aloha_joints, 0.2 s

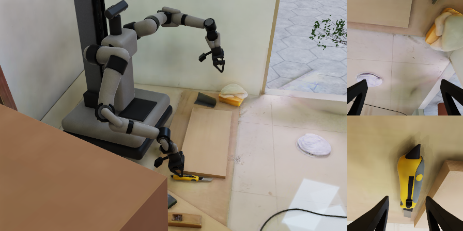R joints -7 47 -27 -99 -130 -51 -11, 422 -251 60, 33 7 -94, -25 97 -1, 45. L joints -21 82 -7 -113 -45 -57 -58, 448 370 350, 30 10 -95, -28 96 1, 89. Camera 843 -1511 1309, -28 77 -56, 94 34 0
[-0.362, 1.430, -0.129, -1.965, -0.787, -0.987, -1.014, 0.99, -0.122, 0.827, -0.466, -1.719, -2.261, -0.897, -0.194, 0.50]

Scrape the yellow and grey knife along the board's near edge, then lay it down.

[-0.358, 1.426, -0.130, -1.964, -0.787, -0.991, -1.006, 0.99, -0.183, 0.799, -0.532, -1.619, -2.258, -0.847, -0.162, 0.50]
